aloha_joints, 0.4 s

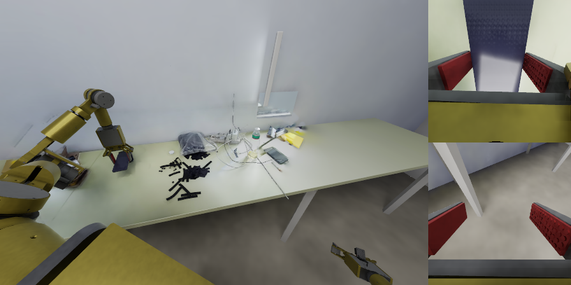R joints -101 90 -106 100 -21 -45 -158, 569 -425 -208, 74 -2 -67, 0 -100 3, 83. L joints -125 -31 101 -91 -62 116 -49, 397 722 73, -1 1 -100, 66 -75 -1, 69. Torso joints 54. Base. Head 24 34. Camera 52 22 597, 76 34 -56, 41 -91 0
[-2.178, -0.541, 1.768, -1.594, -1.085, 2.025, -0.853, 0.84, -1.755, 1.567, -1.849, 1.749, -0.366, -0.782, -2.750, 1.00, 0.054, 0.000, 0.000, 0.000, 0.418, 0.593]

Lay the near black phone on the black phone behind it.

[-2.342, -0.566, 1.860, -1.422, -1.042, 2.022, -0.844, 0.76, -1.755, 1.567, -1.849, 1.749, -0.366, -0.782, -2.750, 1.00, 0.054, 0.000, 0.000, -0.001, 0.417, 0.593]
